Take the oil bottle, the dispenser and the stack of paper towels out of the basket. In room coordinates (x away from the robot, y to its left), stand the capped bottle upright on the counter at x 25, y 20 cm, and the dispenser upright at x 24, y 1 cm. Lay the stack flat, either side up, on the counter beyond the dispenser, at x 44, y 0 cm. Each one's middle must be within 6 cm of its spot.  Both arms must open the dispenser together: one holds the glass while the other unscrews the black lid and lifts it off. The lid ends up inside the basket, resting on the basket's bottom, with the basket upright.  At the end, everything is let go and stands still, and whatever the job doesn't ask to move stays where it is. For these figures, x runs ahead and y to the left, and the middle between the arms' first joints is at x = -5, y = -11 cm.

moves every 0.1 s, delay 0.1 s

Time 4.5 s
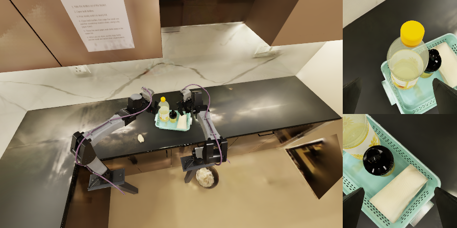C555 R522698401452558565581501559087 L473683398554532578582500443087

L512484501504504497500
L511483500504503497500
L510483500504503498500
L510483500504503498500
L509483501504503498500
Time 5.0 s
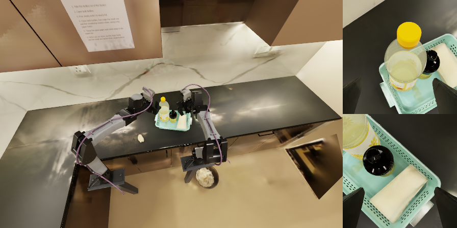C555 R522698401452558565581501559087 L475683398555532577581500442087

L508487500503502498500
L505492500
L503497500
hold
hold
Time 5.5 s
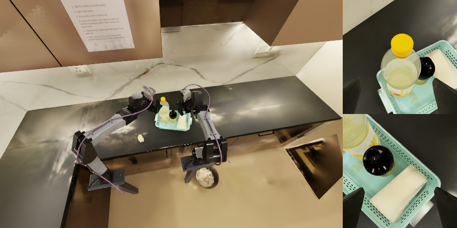C555 R522698401452558565581501559087 L477679398557529577580500440087

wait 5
L502501503
L505503505
L512509512500501500500
L518514517
L521517521
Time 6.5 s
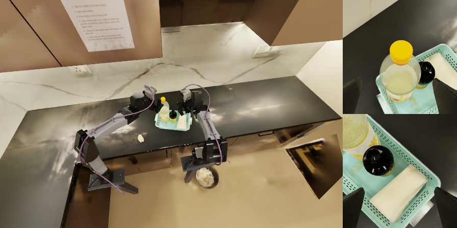C555 R522698401452558565581501559087 L480680401558527577580500440087

L522517522
L519511520
L515507518
L509504512
L506503508
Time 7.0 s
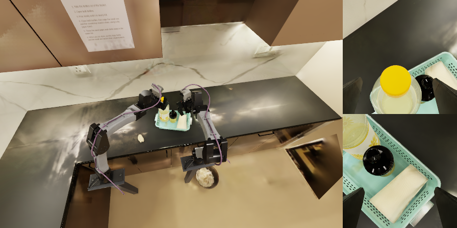C555 R522698401452558565581501559087 L488685410558528576580500439087

L502503504
L501502502
L500503501
L499503501
L499505500499500501460
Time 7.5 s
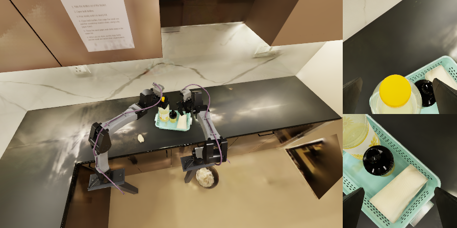C555 R522698401452558565581501559087 L489685412558527577580500439087

L499505500499500501460
L499505500499500501460
L499505500499500501460
L499504500499500501460
L499503500499500501470
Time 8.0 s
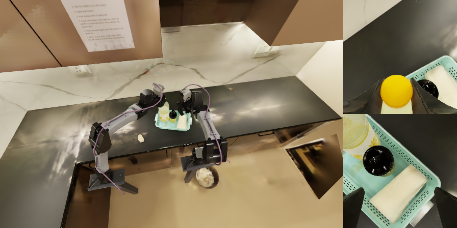C555 R522698401452558565581501559087 L489685412558527577580500439031

L499503500499500501470
L500503500499500501470
L499498500
L498492500
L497475501
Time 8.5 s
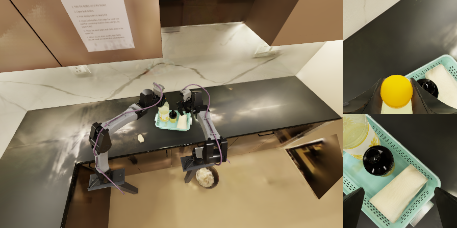C555 R522698401452558565581501559087 L489685412558529576580500439031

L497459501
L497440502503500497490
L497423504506499495490
L497423505509499494490
L497433504509498493490
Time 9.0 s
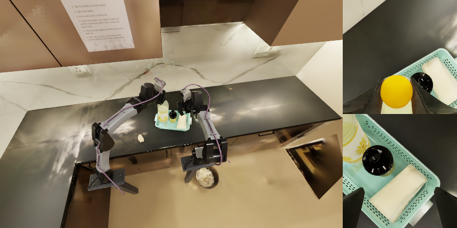C555 R522698401452558565581501559087 L489676411558537573578500438031

L496455503507498494490
L495471503505498496490
L495478503505498496490
L495477503505498496490
L495474502506498495490
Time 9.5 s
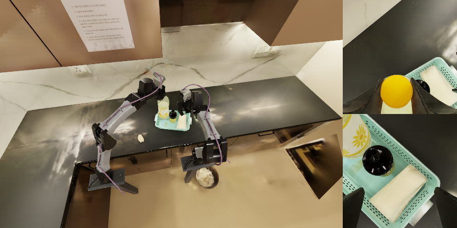C555 R522698401452558565581501559087 L490669411558535574578500438031

L495473502506498495490
L495475501505499496490
L495478499504499497490
L496479499504499497490
L496483499503499497490
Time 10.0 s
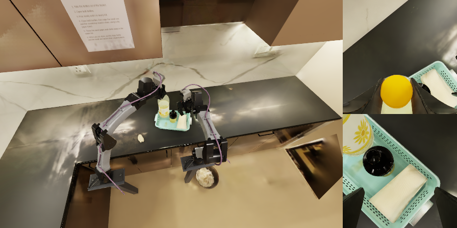C555 R522698401452558565581501559087 L490667412558532575579500438031

L496485498502499498490
L496486498
L496488498
L497493497
L498498497
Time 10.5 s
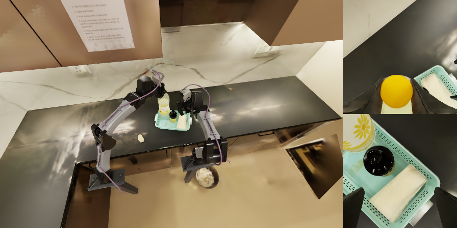C555 R522698401452558565581501559087 L490663412559529576579500439031

L499500498
L500503499
L500504499
L501503500
L501503500
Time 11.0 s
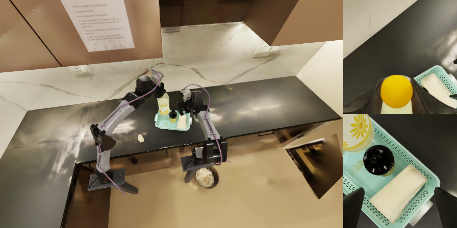C555 R522698401452558565581501559087 L489662412559529576579500439031

L501503500
L501503500
L500503500
L500503500
L500503500
L495503498
L490502497500499500490
L476502493500497500490
L464501491500495500490
L469501493500496500490
L468500493500496500490
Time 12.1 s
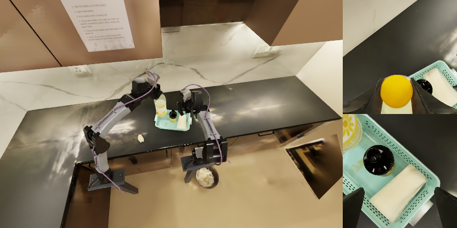C555 R522698401452558565581501559087 L482662408556529577581500441031

L467505491500495500490
L461510489498494501490
L472509494498496501490
R497501500 L471507495499496501490
R494502501 L468509493499495501490
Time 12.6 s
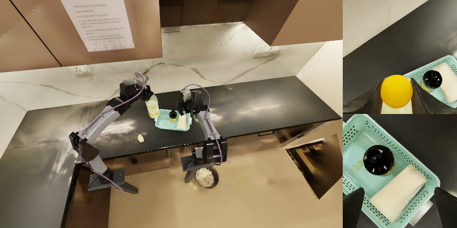C555 R521698401452558565581501559087 L468659404552527581584500446031

R492503501 L461512490498494502490
R494504501 L472509495499496501490
R488507502 L472508494499496501490
R481510504 L469512493498496501490
R477513504497502500500 L462516491498495502490
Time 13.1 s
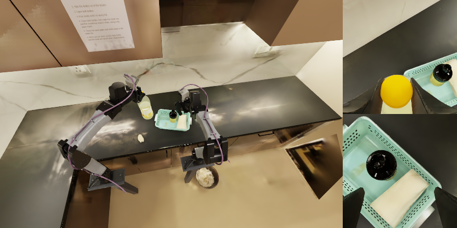C555 R517698402451557566580498561087 L454658399546526585588500453031

R486512503497503500500 L474514495498497502490
R486514505497504500487 L475514494498497502490
R483516506498503500487 L473517492497497502490
R477521506497503500493 L464520490497496502490
R486518504496503500500 L475517494497498502490
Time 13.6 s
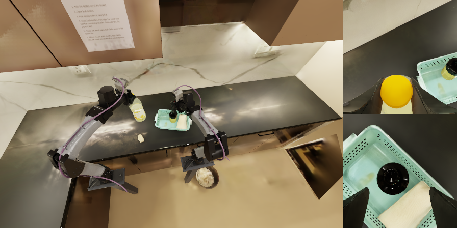C555 R508702404450556566579498562075 L440658395539526589592499460031

R492519504496504500500 L475518494497498502490
R494521506498504500500 L473522493497498502490
R492526506498502500500 L465526491496496502490
R495523502496502500500 L476521495497498502490
R497520501496502500500 L477519495497498502490
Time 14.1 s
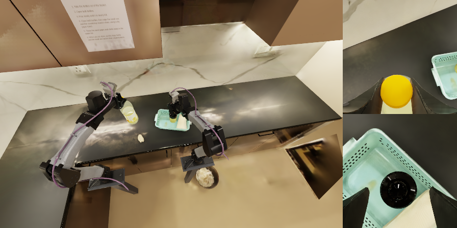C555 R504709406451557566579499561075 L425660390531525592595499468031

R497516503 L474523494497498502490
R496519503 L466527492496496502490
R498517501497501500500 L477523496496498503490
R498514499497501500500 L478521496497499502490
R498509500 L474524494496499502490
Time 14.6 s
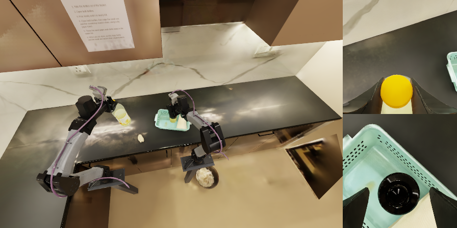C555 R503714407451557566580499560075 L412661385523524594597499476031

R498509501 L465528492496497502490
R498509500 L478523496496499502490
R499508499 L479524496496499502490
R499506499 L475525495496499501490
R499505499 L465528493495497501490
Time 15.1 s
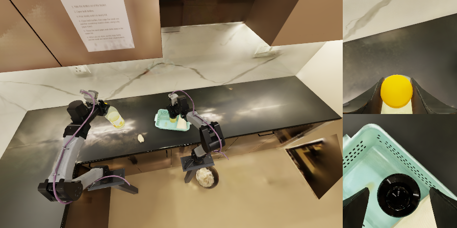C555 R503715408451557566580499560075 L399665380516524596599499484031

R499505499 L477524497496499501490
R499505499 L480525496496500501490
R499505499 L477529495496500500490
R500503500 L470530494496499500490
L475533496496500501490
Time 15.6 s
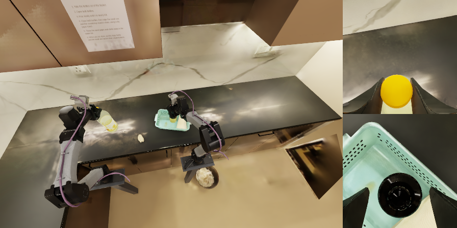C555 R502717407451558565580500560075 L386669376507525597600499493031

L483535498496503500490
L489536499496504500490
L493531500496504499490
L496529501496504499490
L498526502497504499490
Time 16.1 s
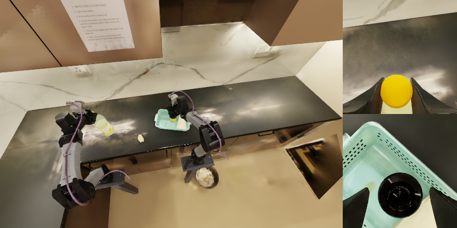C555 R502717407451558565580501560075 L378676373503525597600500497031

L498526502497504500490
L498526502496504499490
L498525502496504499490
L499522503496503499490
L499523503496503499490
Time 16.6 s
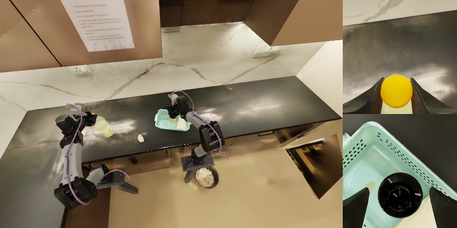C555 R502717407451558565580501560075 L376680372504525597600500496031

L499524503496503499490
L499523502496503499490
L500521502496503499490
L500518503496503499490
L500517503497503499490
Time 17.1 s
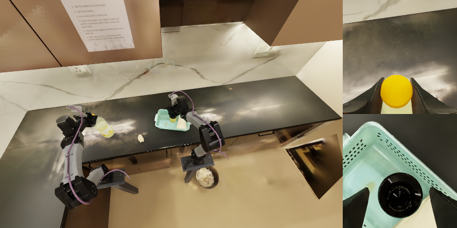C555 R502717407451558565580501560075 L376682372504525597600499496031

L500516503497503499490
L501517503496503499490
L501516503496502499490
L500512502497502499490
L500508502
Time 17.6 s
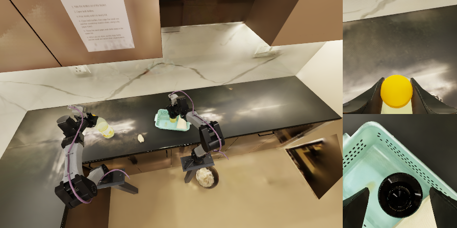C555 R502717407451558565580501560075 L376685373506527596600499494031

L500503501
L500503501
L499503500
L499503500
L499503500
L499503500
L499503500
L499503500
L499503500
L500503500
R500500500500500500460 L500503500499499500538
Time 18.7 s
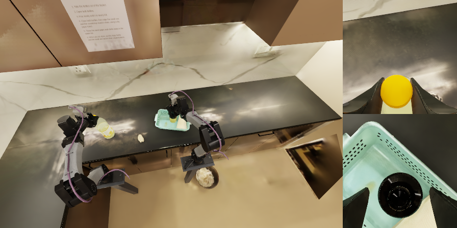C555 R502717407451558565580501560075 L376685373508527596600499492031

R500500500500500500460 L500503500499499500538
R500500500500500500460 L500502499499499500531
R500499500500500500465 L500501499
R499500500500500500474
R499499500500500500475
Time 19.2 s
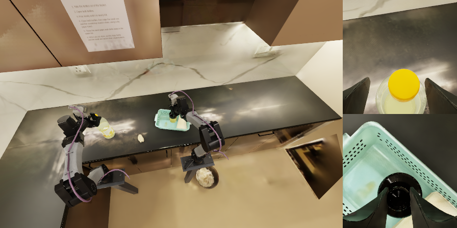C555 R502717407451558565580501559026 L375686373507527596600499493068

R500500500500500500475
R500499500501500500475
R499494502 L500498494
R498488503 L500497489500502500500
R498474505 L500491476501505500500
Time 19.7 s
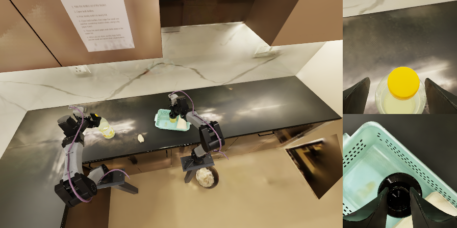C555 R502717407452559565580501559025 L375687372506529595600498494068

R496461508 L500485466502508501500
R495459511504500501490 L503482473504509502500
R494453513507500502490 L508476474507513504500
R495454509506500502490 L511475469507515503500
R496453506505500502490 L511470464508516504500
